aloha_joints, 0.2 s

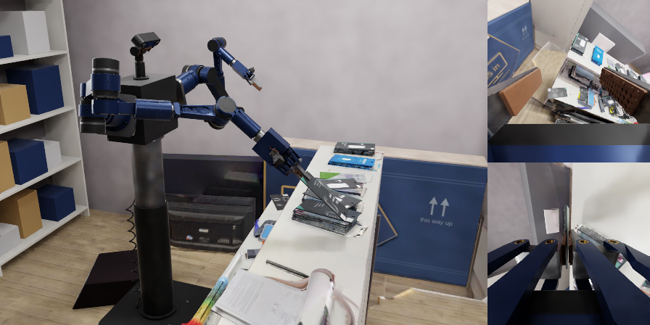R joints 4 29 -89 -119 -48 -29, 752 -382 496, 78 2 -62, -62 -3 -78, 3. L joints -95 -68 -144 103 -129 148, 315 526 580, 79 0 -62, 30 -87 38, 75. Camera 1024 -1677 1022, -32 88 -34, 94 34 0
[-1.657, -1.194, -2.522, 1.799, -2.255, 2.577, 1.00, 0.068, 0.515, -1.555, -2.081, -0.829, -0.506, 0.03]

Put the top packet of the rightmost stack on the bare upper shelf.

[-1.657, -1.194, -2.522, 1.799, -2.255, 2.577, 1.00, 0.019, 0.474, -1.442, -2.005, -0.727, -0.633, 0.00]
